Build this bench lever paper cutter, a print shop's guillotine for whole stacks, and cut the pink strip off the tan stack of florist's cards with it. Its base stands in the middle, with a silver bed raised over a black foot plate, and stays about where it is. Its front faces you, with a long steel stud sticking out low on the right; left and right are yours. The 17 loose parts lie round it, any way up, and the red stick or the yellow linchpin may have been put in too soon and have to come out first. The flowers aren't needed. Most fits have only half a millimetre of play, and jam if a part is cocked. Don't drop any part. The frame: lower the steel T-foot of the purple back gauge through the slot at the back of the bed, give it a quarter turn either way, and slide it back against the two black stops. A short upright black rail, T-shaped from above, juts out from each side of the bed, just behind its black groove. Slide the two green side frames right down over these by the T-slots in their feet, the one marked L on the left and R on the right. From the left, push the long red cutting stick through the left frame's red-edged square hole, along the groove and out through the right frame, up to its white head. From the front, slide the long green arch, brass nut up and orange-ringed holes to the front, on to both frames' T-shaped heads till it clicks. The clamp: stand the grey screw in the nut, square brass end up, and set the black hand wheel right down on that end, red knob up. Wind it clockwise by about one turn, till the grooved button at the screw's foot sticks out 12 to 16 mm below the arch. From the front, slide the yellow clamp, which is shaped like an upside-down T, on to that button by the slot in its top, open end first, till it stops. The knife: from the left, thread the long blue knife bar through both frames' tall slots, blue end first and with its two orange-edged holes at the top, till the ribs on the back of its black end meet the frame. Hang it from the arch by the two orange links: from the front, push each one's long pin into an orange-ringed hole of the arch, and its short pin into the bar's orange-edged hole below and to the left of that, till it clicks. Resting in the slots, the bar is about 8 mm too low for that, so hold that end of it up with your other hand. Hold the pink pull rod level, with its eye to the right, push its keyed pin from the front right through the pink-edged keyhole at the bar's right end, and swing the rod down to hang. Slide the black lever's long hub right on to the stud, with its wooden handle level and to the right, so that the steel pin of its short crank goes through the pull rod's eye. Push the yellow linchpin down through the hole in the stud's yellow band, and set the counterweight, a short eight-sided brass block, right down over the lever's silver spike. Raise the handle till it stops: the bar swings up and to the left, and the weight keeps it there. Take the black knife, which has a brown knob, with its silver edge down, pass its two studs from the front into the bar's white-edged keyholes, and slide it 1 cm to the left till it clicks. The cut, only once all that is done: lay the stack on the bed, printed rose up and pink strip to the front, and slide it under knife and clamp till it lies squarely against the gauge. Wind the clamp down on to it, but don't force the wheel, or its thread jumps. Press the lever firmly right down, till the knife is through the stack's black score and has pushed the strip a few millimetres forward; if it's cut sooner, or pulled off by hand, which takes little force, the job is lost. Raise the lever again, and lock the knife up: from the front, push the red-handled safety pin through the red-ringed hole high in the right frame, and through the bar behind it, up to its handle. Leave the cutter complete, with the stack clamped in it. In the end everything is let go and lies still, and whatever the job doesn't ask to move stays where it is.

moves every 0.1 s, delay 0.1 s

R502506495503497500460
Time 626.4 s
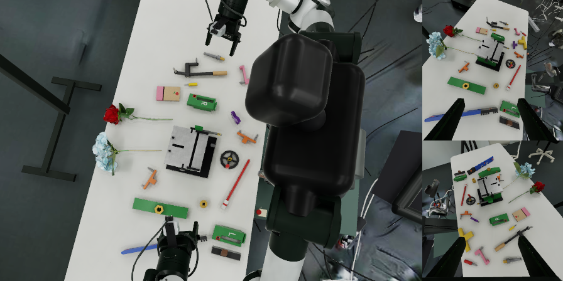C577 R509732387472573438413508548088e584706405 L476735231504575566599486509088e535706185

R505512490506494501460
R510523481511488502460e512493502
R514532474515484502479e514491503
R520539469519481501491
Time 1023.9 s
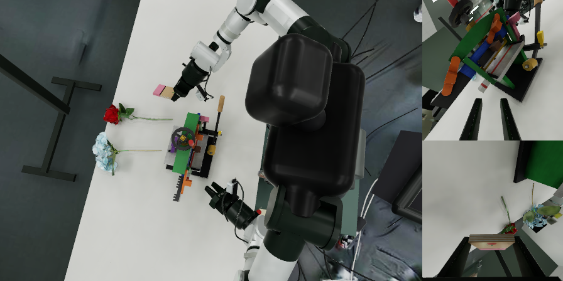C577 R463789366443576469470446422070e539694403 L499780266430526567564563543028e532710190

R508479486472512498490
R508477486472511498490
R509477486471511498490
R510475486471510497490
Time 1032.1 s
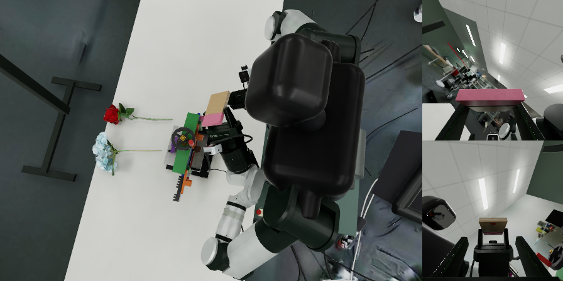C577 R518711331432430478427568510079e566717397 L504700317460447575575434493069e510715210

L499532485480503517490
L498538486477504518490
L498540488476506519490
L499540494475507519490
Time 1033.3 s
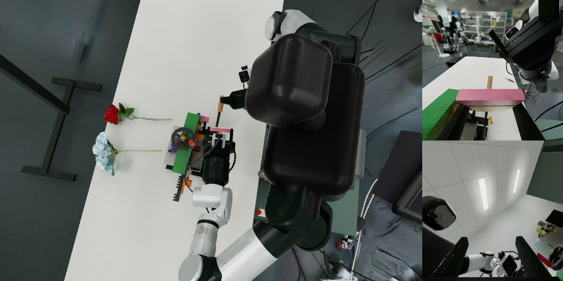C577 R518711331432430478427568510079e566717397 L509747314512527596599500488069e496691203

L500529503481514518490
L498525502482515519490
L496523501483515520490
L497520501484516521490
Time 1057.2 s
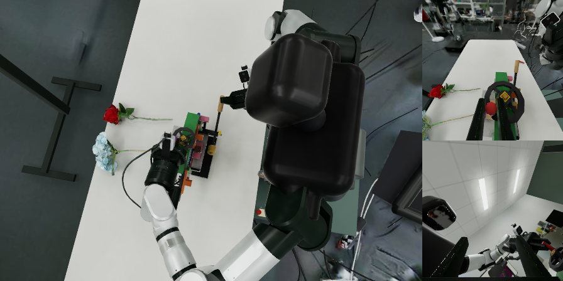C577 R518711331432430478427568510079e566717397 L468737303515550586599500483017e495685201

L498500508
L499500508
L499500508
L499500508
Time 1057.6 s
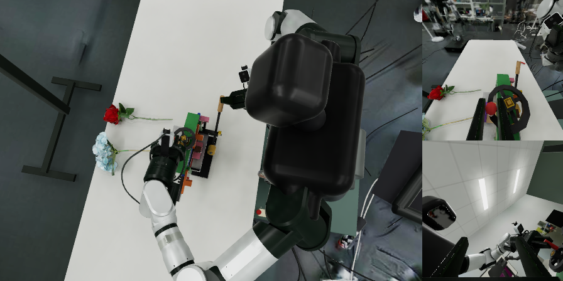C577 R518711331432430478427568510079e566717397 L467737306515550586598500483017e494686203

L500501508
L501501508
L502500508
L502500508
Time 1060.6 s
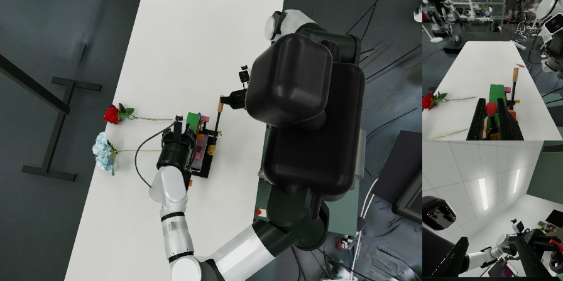C577 R518711331432430478427568510079e566717397 L477738316514550586599501483017e491685207

L505500499
L503501500
hold
hold
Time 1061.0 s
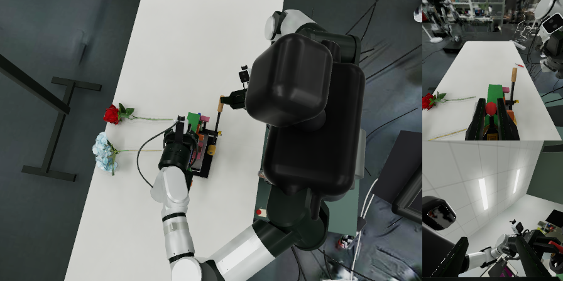C577 R518711331432430478427568510079e566717397 L478738316515550586598501483017e492685206

L504500499
L506500499
L508501498
L508501497
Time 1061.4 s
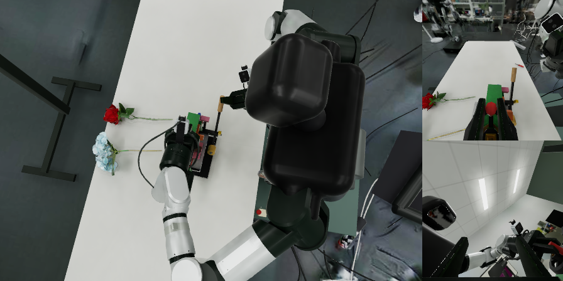C577 R518711331432430478427568510079e566717397 L479738316514550586599501483017e492685206

L506500498
L504501499
L503501499
L503501499
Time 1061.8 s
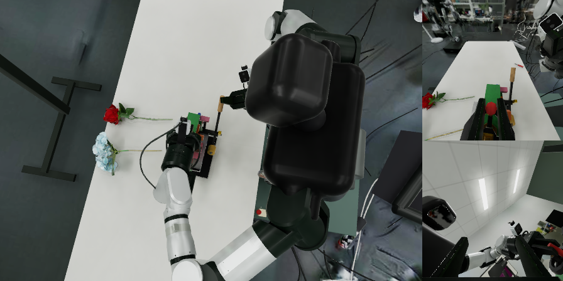C577 R518711331432430478427568510079e566717397 L480737315514550586599501483017e492684205

L503501500
L503501500
L503501499
L503501499
L502501500
L502501500499501500500
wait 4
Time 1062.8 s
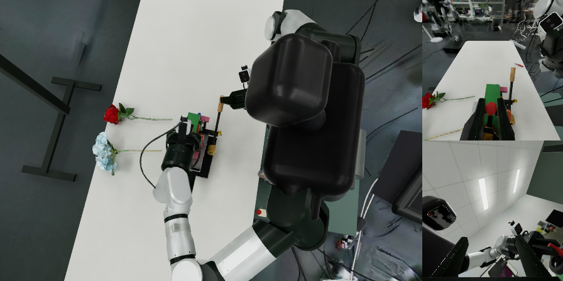C577 R518711331432430478427568510079e566717397 L480738315514550585598501483017e492684205

hold
L501500500500500499520
L501500500500500499520
L500500500500500500513
hold
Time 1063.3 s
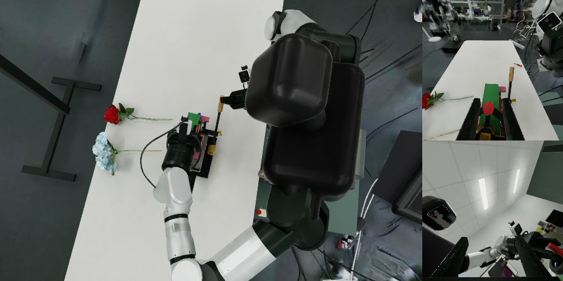C577 R518711331432430478427568510079e566717397 L481738315515550585598500482035e492684205

L498499501
L497499501
L497499501
L497499501
L497499501
L497499501
L498499501
L498499500
L499499500
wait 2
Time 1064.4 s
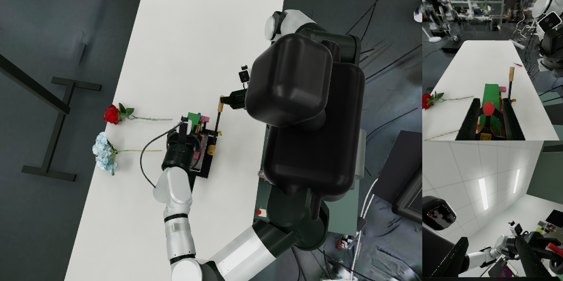C577 R518711331432430478427568510079e566717397 L481738315515550585598501482035e492684205

hold
L498496494
L497492488
L495487476
L494484467499501501500
L489489455495505505500
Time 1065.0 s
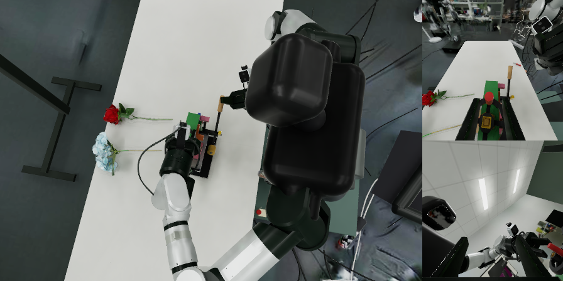C577 R518711331432430478427568510079e566717397 L479734308516551585598501481035e495681200

L487495449492509509500
L484499445491509511500
L484499445491510511500
L486499453493508509500
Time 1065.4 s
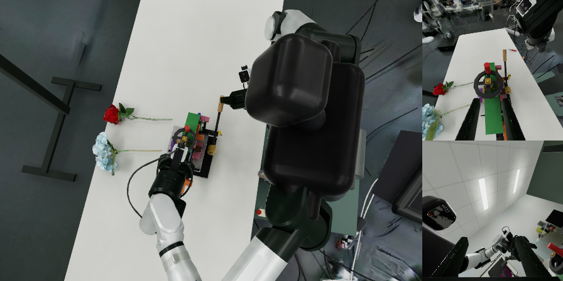C577 R518711331432430478427568510079e566717397 L475732288519562576594511467035e500673192

L488498462494506508500
L493500473496504505500
L494500482497503503500
L497500491
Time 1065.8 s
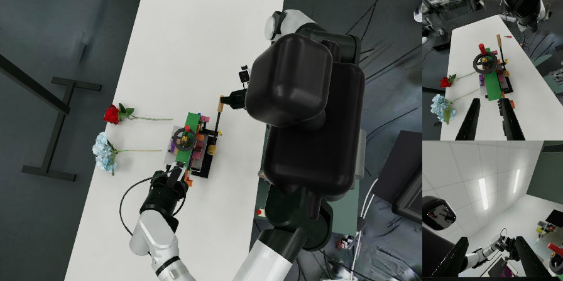C577 R518711331432430478427568510079e566717397 L471732274520569570589517458035e504668189

L498499497
hold
hold
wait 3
R501491507500500500460
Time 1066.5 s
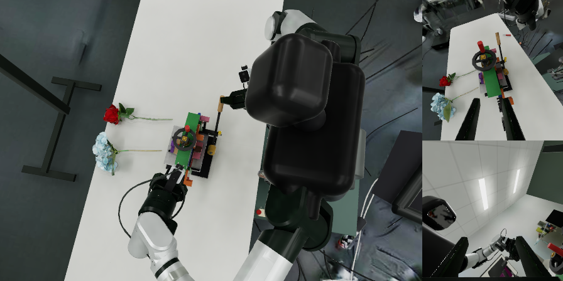C577 R518711331432430478427568510079e566716398 L470732272520570569589517457035e504668189

R502483513500500500460
R504468525501500500468
R506457534501500500487
R507450540e519443536
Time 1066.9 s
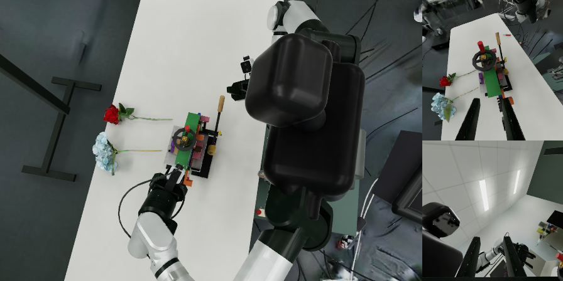C577 R519701338432430478427568509036e568707404 L470732272520570569589517457035e504668189

R507448541e521435532
R506455536
R505462531
R504474521
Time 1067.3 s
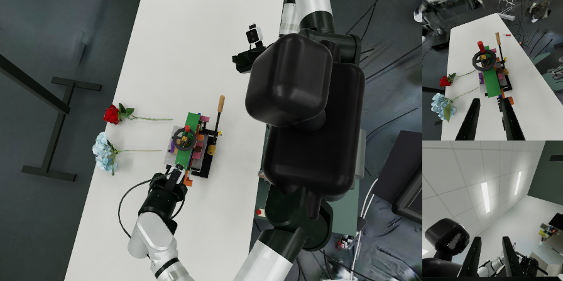C577 R522682353432430478427568509033e574685415 L470732272520570569589517457035e504668189

R502482513
R501491506
R500497502
hold
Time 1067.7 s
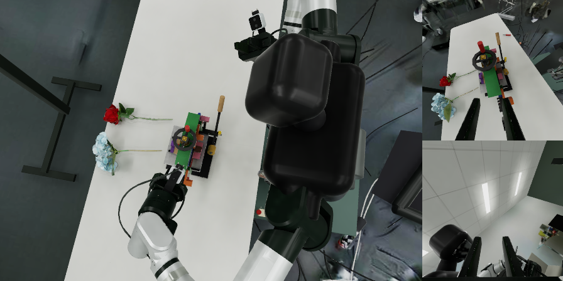C577 R523676358432430478427568510033e576675417 L470732272520570569589517457035e504668189

hold
Re500499500
R499501498501499500500e500499500
R497502493503498499500e499500500
R495505489505498499500e498501500
R494506486507498499500e498502500
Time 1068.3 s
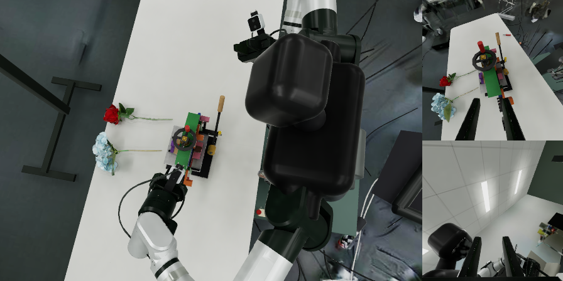C577 R522677356432431475428568510033e575675417 L470732272520570569589517457035e504668189

R493508483508497499500e498502500
R492510480509496498500e497503500
R492512477510496498500e496504500
R492513475511495498500e496504500
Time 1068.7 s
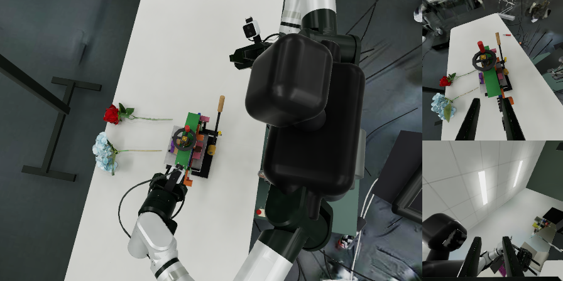C577 R519680349431437463429569515033e574675417 L470732272520570569589517457035e504668189

R491515474513495498500e495504499
R491518473514495498500e495504499
R491520471515494498500e494506499
R492522470516493498500e494506499
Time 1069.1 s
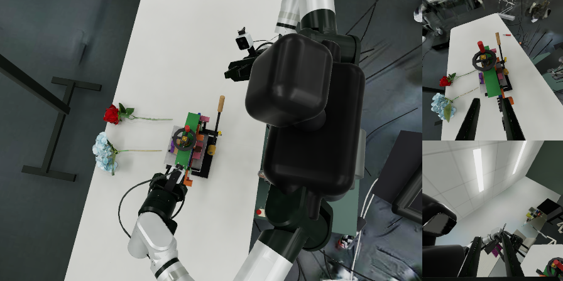C577 R515688338433449447430568523033e573677417 L470732272520570569589517457035e504668189

R492523471517493499500e494506499
R493526472517493499500e493506499
R494528472518493499500e492506499
R494530473519493499500e492506498
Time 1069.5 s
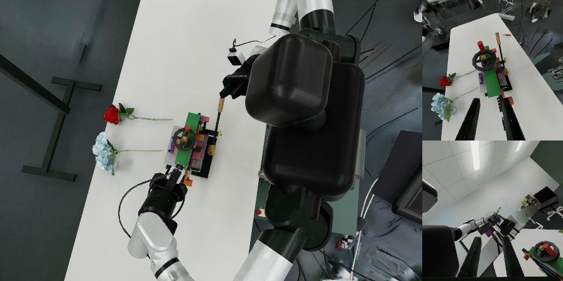C577 R513699325438466429429563532033e570679417 L470732272520570569589517457035e504668189

R495530476520493499500e492506498
R496532478520493500500e492505498
R497533481520492500500e491506498
R497534483521492500500e491505498
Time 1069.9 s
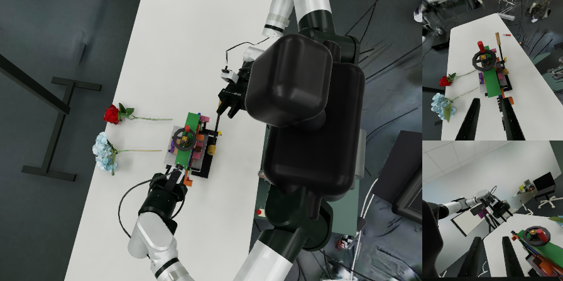C577 R511712316446491417427554542033e567681416 L470732272520570569589517457035e504668189

R497534487521492500500e491505498
R498534490521492500500e491505498
R498534494522492500500e491505497
R498533498521492500500e490504497
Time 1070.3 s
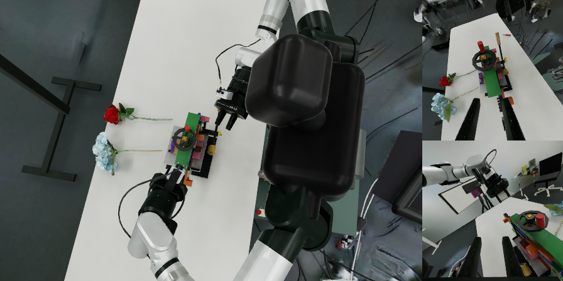C577 R510728311456519412422540548033e563683415 L470732272520570569589517457035e504668189

R498532502521491500500e490504497
R498531505521491500500e490504497
R498527508521492500500e491505497
R498526511520492500500e491504497
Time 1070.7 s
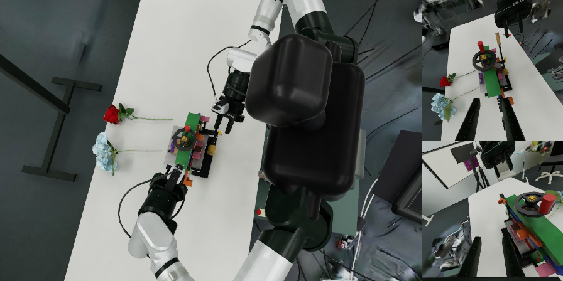C577 R510742313467547418416526548033e560685414 L470732272520570569589517457035e504668189

R499523513520492500500e490503497
R499521516520493499500e490503497
R498518518519493499500e491503497
R499515519518492499500e491503497
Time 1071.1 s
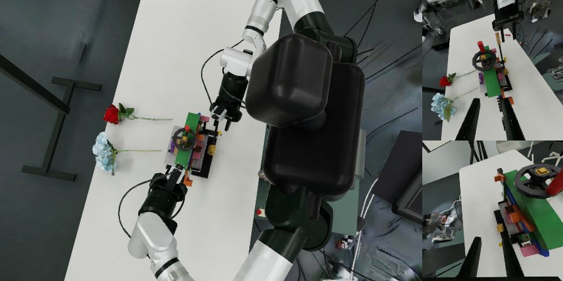C577 R510752319477570433412514545033e556686413 L470732272520570569589517457035e504668189

R498513521517492499500e491502497
R498510522516493499500e491502497
R499508522516494499500e492502497
R499505522515494498500e492502497
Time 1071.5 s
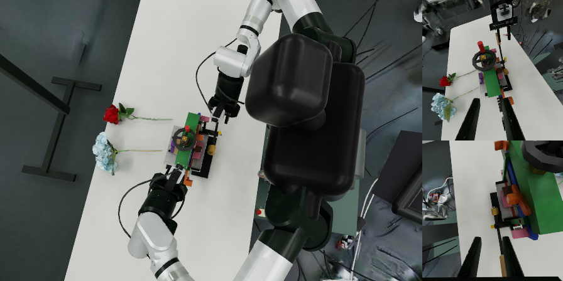C577 R511757329485586450408506538033e553687412 L470732272520570569589517457035e504668189

R499503521514494498500e492501497
R499501521514495499500e492501497
R499500520513495499500e493501497
R499498518511495498500e494501497
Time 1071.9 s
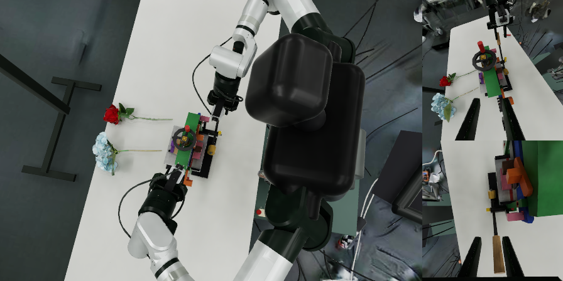C577 R511759338491595469405501531033e550687411 L470732272520570569589517457035e504668189

R499498516510495498500e494501497
R499497515509496499500e495500498
R499497513507497499500e496500498
R500497511506497499500e497500499
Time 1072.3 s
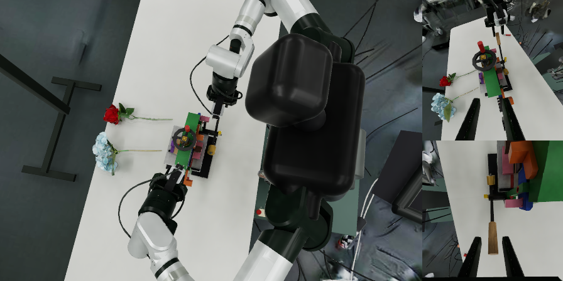C577 R511758345495598482403500526033e548687410 L470732272520570569589517457035e504668189

R500498508505498499500e497501498
R500498505503499499500e497501499
R499498503e498500499
R499499502e499500500
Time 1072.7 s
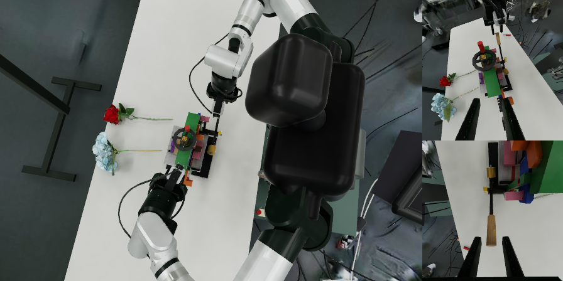C577 R511757348497599487403500524033e547688409 L470732272520570569589517457035e504668189

hold
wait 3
R501509500
R502517499
R504523496
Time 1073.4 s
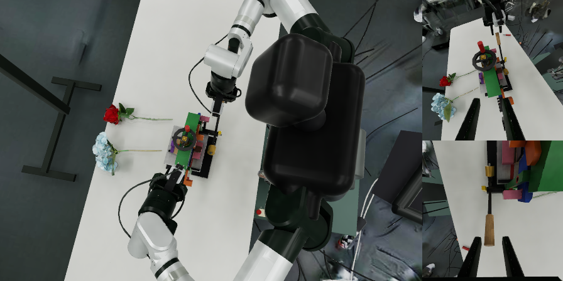C577 R511759349496599488403499524033e547688409 L470732272520570569589517457035e504668189

R503525496e493504495
R502520496e491499496
R499512498
R499505498
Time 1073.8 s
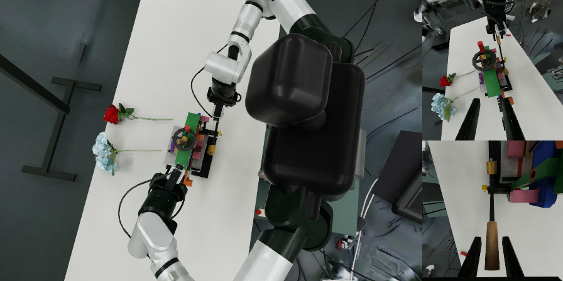C577 R512768348497599488403500523033e546690408 L470732272520570569589517457035e504668189

R501502498
R501501498500500500466
R501501499500500499466
R501501499500500499480
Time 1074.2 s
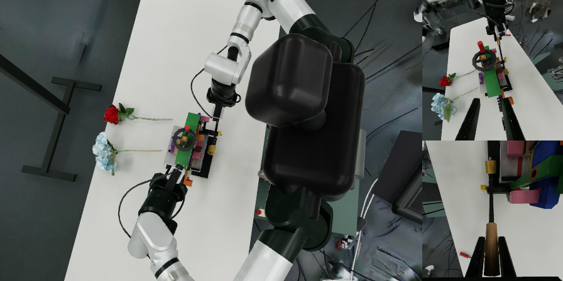C577 R511768348497599488403500524020e545690408 L470732272520570569589517457035e504668189

R500500499500500500480
R500500499500500500480
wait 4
R501503501497499501490
R501506504494499502490
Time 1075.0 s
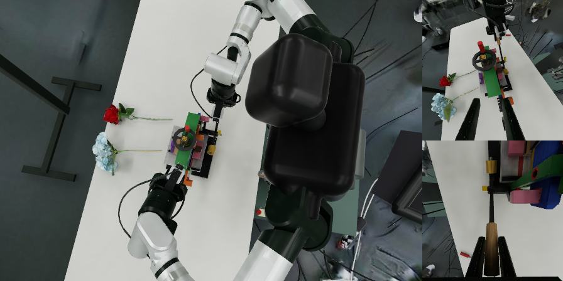C577 R511769348498599488403500523020e546690408 L470732272520570569589517457035e504668189

R502507506493500502490
R501506505494501501490
R501506504494501501490
R501507505493500502490
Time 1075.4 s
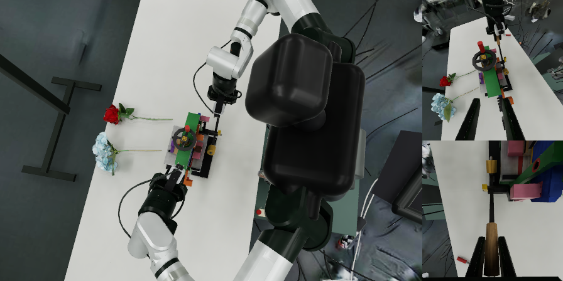C577 R512771350496598480403500523020e551688411 L470732272520570569589517457035e504668189

R502508505492500502490
R502506504494501501490
R501506503494501501490
R501507504493500502490
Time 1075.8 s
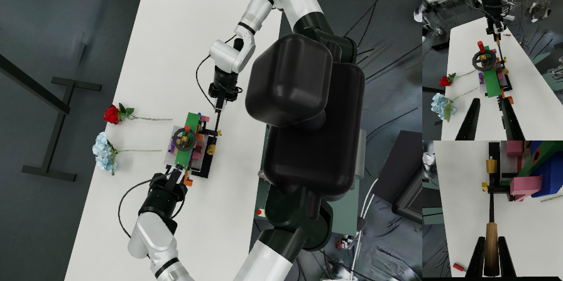C577 R512773352494596472403500523020e556686413 L470732272520570569589517457035e504668189

R502508504493500502490
R502506503494501501490
R501506502494501501490
R501507503493500502490
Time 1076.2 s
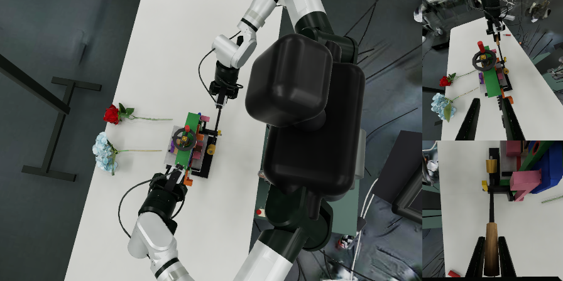C577 R513776354492593464403500523020e559685414 L470732272520570569589517457035e504668189

R502508503493500502490
R501506502494501501490
R501506502494501501490
R501508502493500502490
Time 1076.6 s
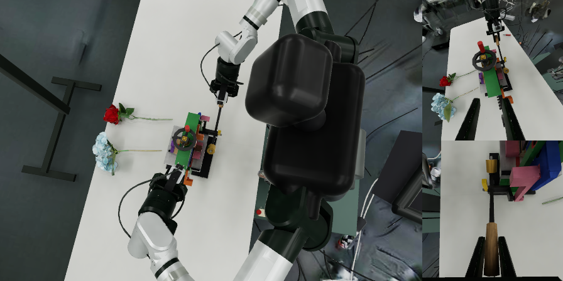C577 R513779356490589456403500523020e562685415 L470732272520570569589517457035e504668189

R502508502493500502490
R501506501495501501490
R501506501494501501490
R501508502493500501490
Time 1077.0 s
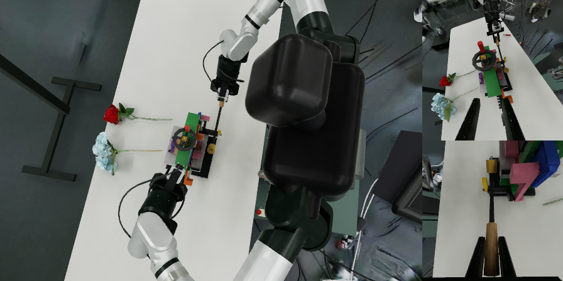C577 R514781358488585449403500523020e564687414 L470732272520570569589517457035e504668189

R501509502493501501490
R501507501495501501490
R501507500494501501490
R501508501493500501490
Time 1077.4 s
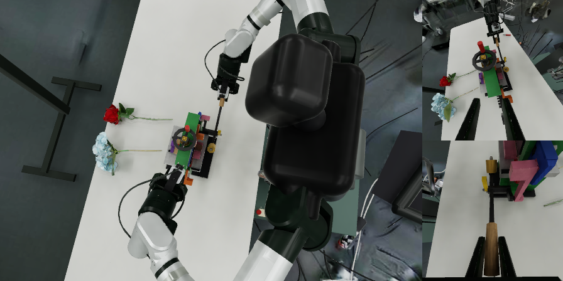C577 R514784359486580442403500523020e566691413 L470732272520570569589517457035e504668189

R501509501493500501490
R501507500495501501490
R501507500494501501490
R501509500493500502490
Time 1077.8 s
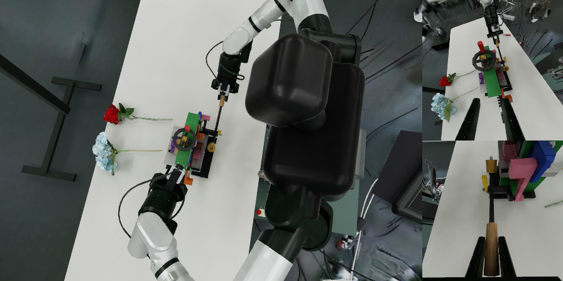C577 R514787360485575435403500523020e569696412 L470732272520570569589517457035e504668189

R501509500493500502490
R501507499495500501490
R501507499494500501490
R501509499493500501490
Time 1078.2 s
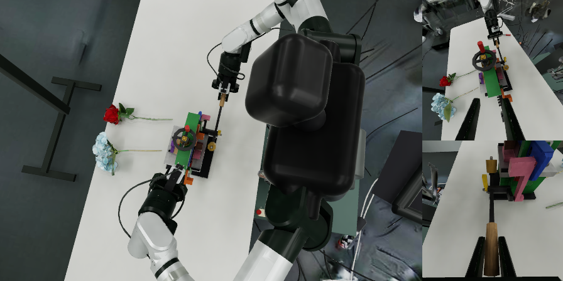C577 R514791361483569429403500523020e570702409 L470732272520570569589517457035e504668189

R501509499493501501490
R501507499495501501490
R501508499494500501490
R500509499493500501490
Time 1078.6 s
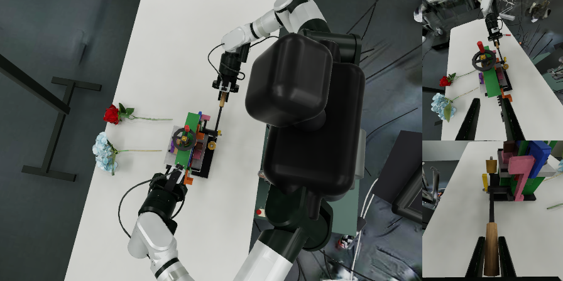C577 R514794361482562424403499523020e570708405 L470732272520570569589517457035e504668189

R500509498493500501490
R500507498495500501490
R500508498494500501490
R500509498493500501490
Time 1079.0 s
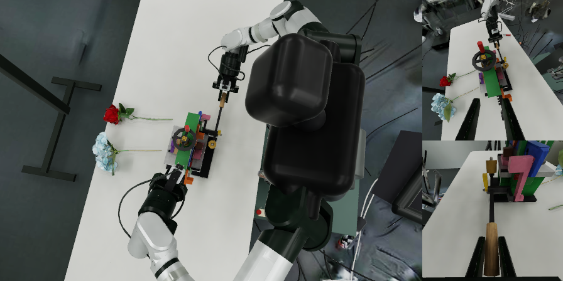C577 R515797361481555419403500523020e567714400 L470732272520570569589517457035e504668189

R500510498493500501490
R499507498495500501490
R499504498
R500502498
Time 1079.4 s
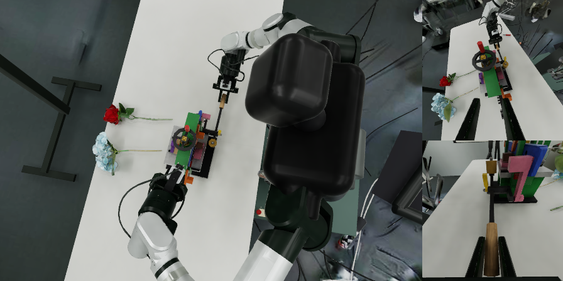C577 R515800361480548415403500523020e562719394 L470732272520570569589517457035e504668189

R500501498
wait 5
R500502498
R500503498499500501490
R500503498498500501490
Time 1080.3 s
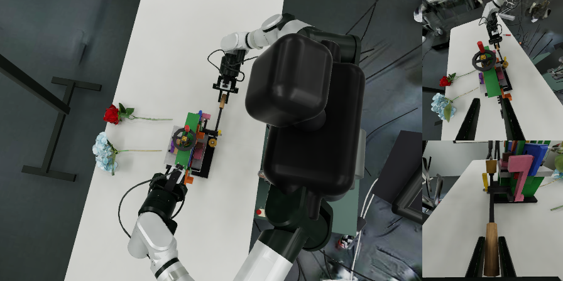C577 R515800361480548414403500523020e560720392 L470732272520570569589517457035e504668189

R499503498497500501490
R499502498
R499501498
R499501498
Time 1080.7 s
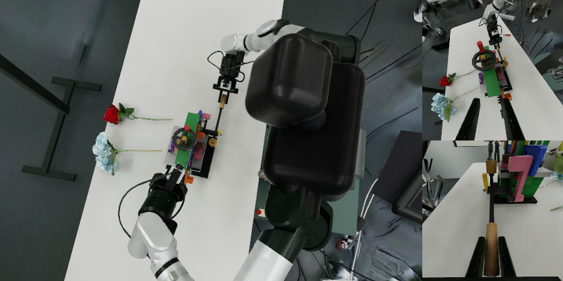C577 R515801361479545413403500523020e557721389 L470732272520570569589517457035e504668189

R499501498
R499501498
R500501498
R500501498
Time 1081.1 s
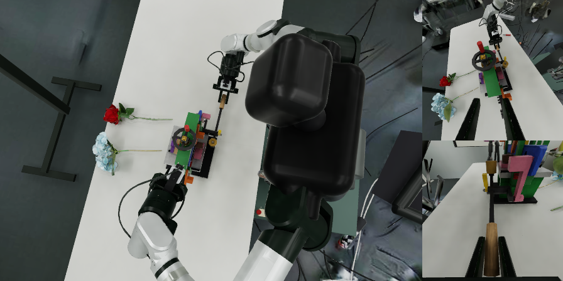C577 R515801361479545413403500523020e557721390 L470732272520570569589517457035e504668189

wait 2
R499497499503500499490
R499493499506500499490
R500490499507500500490
R501491499505500500490
R501491499504500499490
